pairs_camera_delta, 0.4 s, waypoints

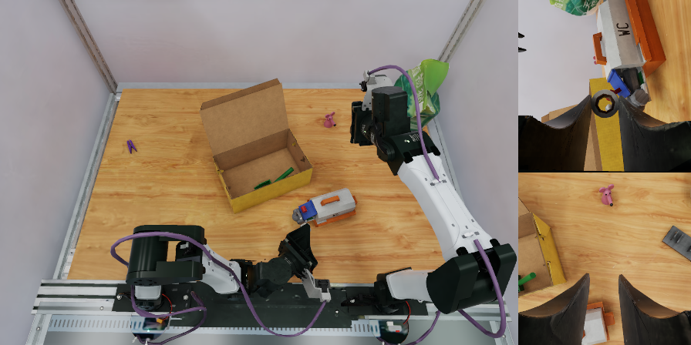R 254 -112 877, -7 -41 91, 100 -8 3, 32. L 123 156 894, 76 -44 48, -11 64 76, 26. Camera 956, -1 -50 -87

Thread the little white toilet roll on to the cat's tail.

R: position x=+0 y=+0 z=+0 grip=+1 | L: position x=+1 y=+4 z=+9 rotation rx=+8.4 ry=-4.4 rz=-0.1 grip=-26
